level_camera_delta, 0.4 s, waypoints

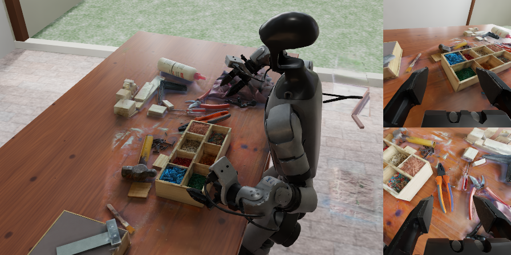R 119 710 1191, -73 66 -17, -22 0 97, 65. L 24 699 716, -70 25 67, 68 -7 73, 80. Camera 837, 0 59 80, 100 0 0

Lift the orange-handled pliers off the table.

R433539456504479483499
